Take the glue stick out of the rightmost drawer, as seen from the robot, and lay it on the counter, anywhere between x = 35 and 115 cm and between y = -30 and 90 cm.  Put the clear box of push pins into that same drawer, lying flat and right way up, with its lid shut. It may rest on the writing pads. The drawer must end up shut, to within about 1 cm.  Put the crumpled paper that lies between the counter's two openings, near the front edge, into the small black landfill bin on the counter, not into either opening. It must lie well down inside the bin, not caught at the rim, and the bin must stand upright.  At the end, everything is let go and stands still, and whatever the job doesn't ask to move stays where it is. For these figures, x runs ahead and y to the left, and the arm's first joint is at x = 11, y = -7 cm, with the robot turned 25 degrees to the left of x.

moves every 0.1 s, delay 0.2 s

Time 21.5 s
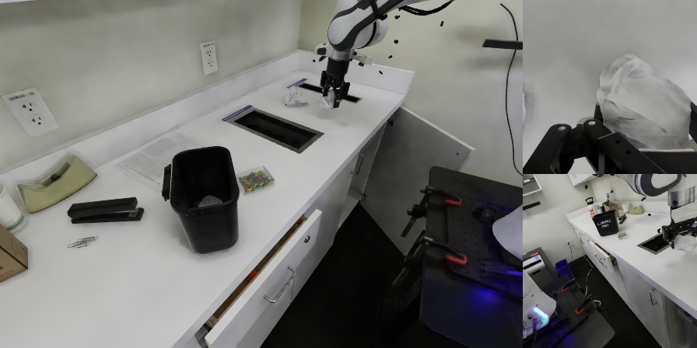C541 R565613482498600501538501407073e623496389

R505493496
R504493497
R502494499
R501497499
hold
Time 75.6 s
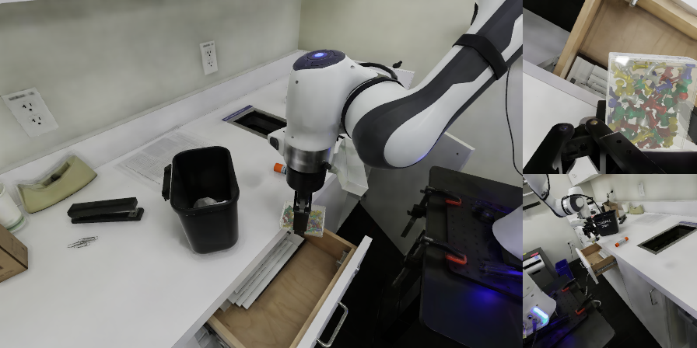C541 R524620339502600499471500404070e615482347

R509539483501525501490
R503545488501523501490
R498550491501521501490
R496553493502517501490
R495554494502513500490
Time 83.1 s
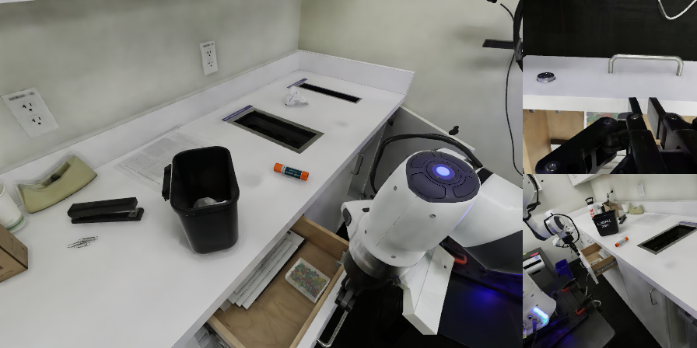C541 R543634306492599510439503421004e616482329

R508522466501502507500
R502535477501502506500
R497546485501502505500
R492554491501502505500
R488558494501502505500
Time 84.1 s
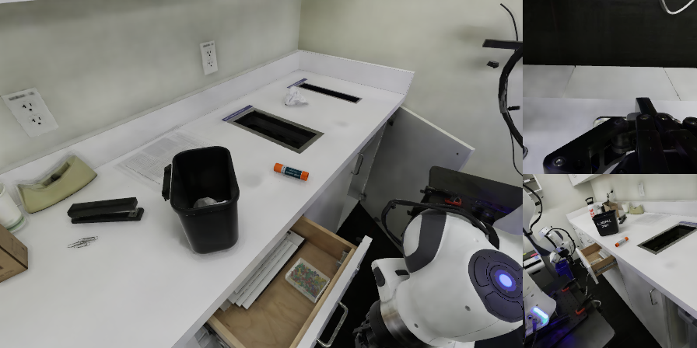C541 R550657296484597516437503422000e608495309

R467517507500500505500
R462510511500500505500
R459507515500499505500
R456506520500499505500
R448505527501499505500
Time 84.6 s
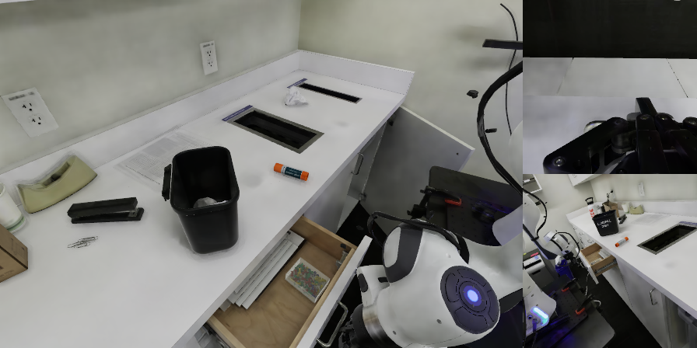C541 R543663300481596519436502423000e603503305

R442505532502498506500
R440505534502498506500
R439504534502498506500
R441504533502498506500
R442504532502497505500
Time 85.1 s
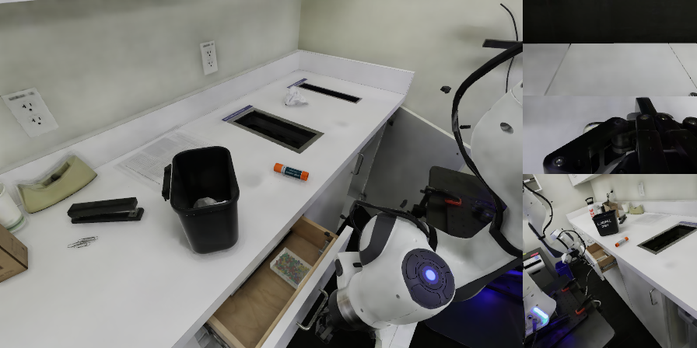C541 R531663310478595520435502424000e599506309

R443504531503497505500
R444504530503497505500
R448504528503498505500
R456504521502498504500
R461504517502498503500
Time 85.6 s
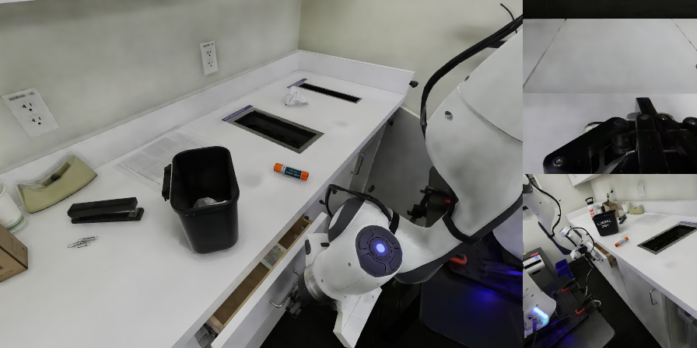C541 R516663322475594522436501423000e593510314

R465504513502498503500
R472505508501498502500
R474505507
R475505505
R476505505
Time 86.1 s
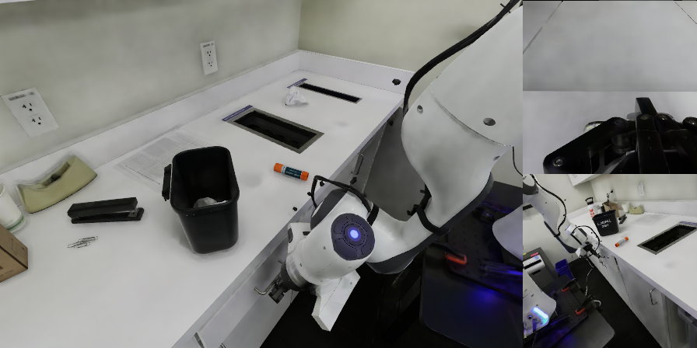C541 R509663328473593523436500423000e590513318

R478505503
R478505503
R478505504
R477505504
R477505504
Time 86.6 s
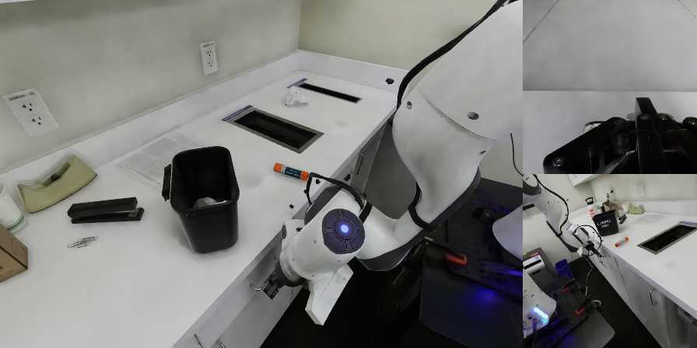C541 R506663330473593523437501423000e589514321

R479505503
R481505501
R483505500
R485505498
R486504499
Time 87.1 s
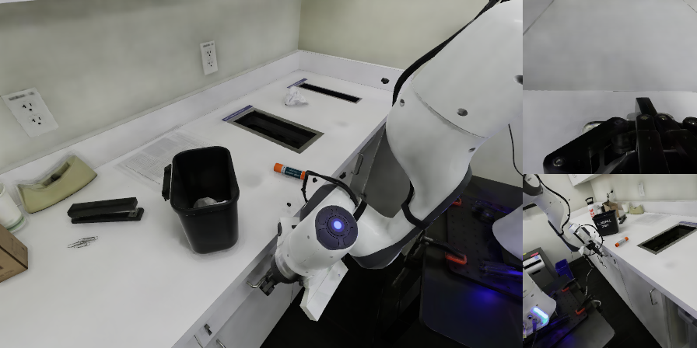C541 R504663331473593523437501423000e588515322

R489502500
R491501502
R492500503
R502495495
R511490488
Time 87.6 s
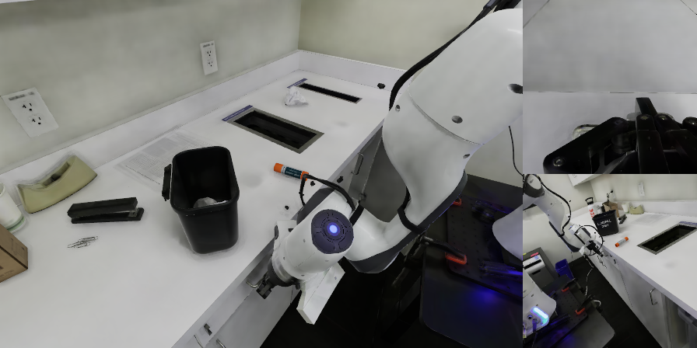C541 R502665330472593523437500422000e588516321

R520478481500500500540
R530467475498501498540
R540451472496502495540
R547439473494502492540
R546440477494501491540
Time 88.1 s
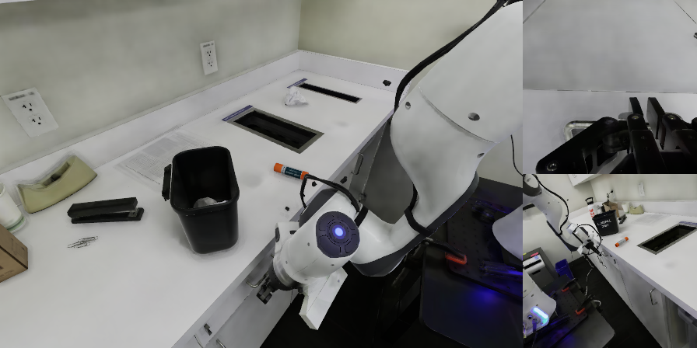C541 R504659325472593522438500422022e591511322

R543446483494500492540
R536464491496500494540
R531482495498500496537
R526495497499500497528
R522501496499500497518
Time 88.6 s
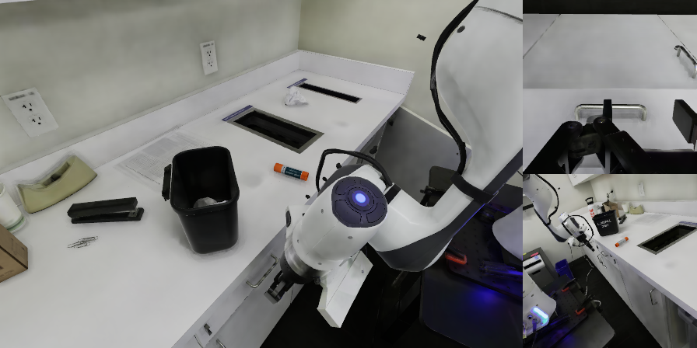C541 R511642319478596517437499422070e599497327

R518502496499500497509
R516501496
R513499497
R509497499
R505496500
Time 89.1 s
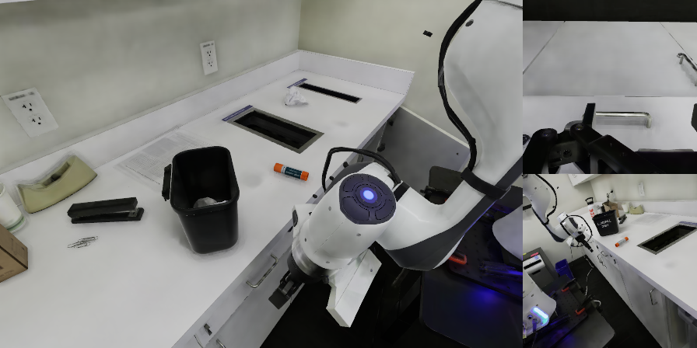C541 R515643318480597516437500422088e601495328

R502497501
hold
hold
R498502500
R498502500
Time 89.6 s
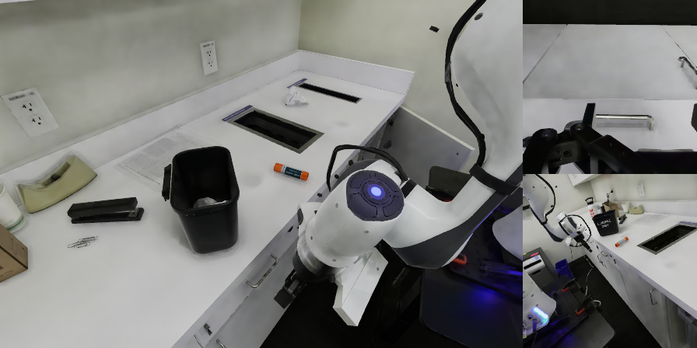C541 R517641318481597516437500422088e602494328

R498502499
R498502499
R498502499
R498502500
R498502500
R498502500
R498502500
R498502500
R498502500
R498502500
R498501500
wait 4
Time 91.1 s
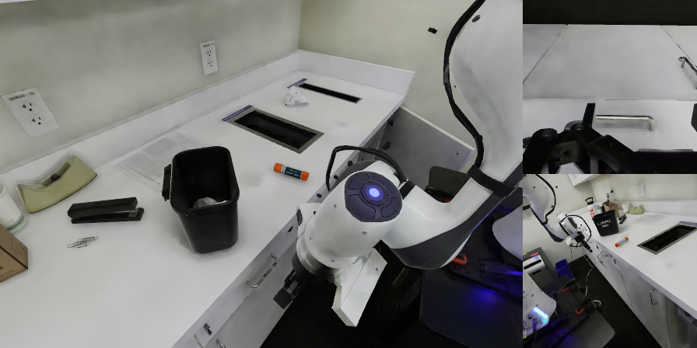C541 R516642318481597516437500422088e602494328

hold
hold
hold
hold
hold
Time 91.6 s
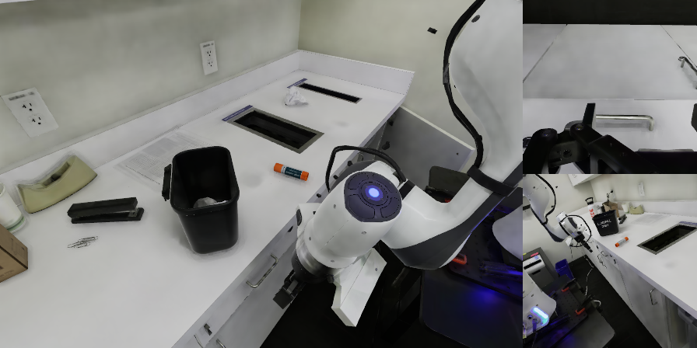C541 R516642318481597516437500422088e602494328

hold
hold
hold
hold
hold
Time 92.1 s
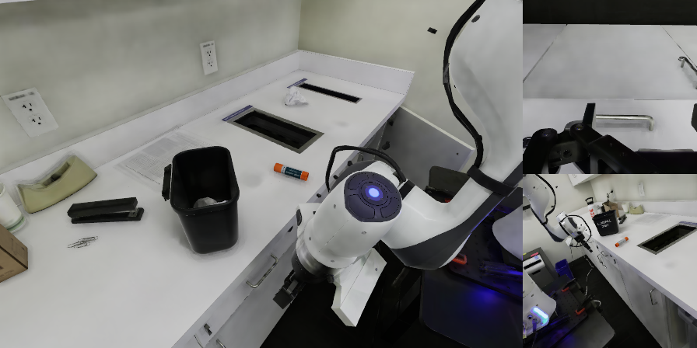C541 R516642318481597516437500422088e602494328

hold
hold
hold
hold
hold
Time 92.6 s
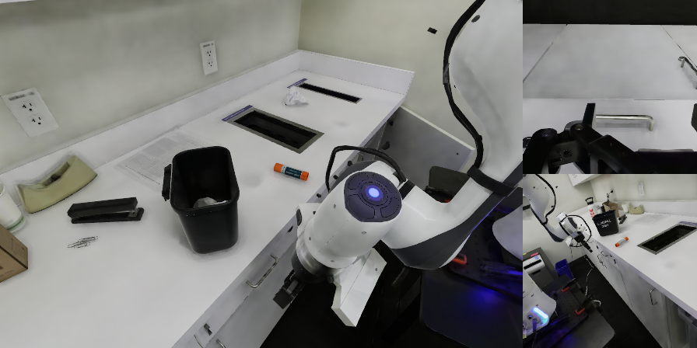C541 R516642318481597516437500422088e602494328

done
